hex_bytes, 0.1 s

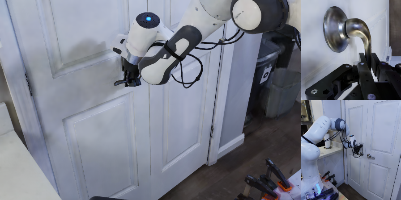R -85 823 1108, -23 91 34, 37 40 -83, 14. Camera 851, 0 63 77, 100 0 0

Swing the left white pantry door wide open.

80285C7D780381584CFFF
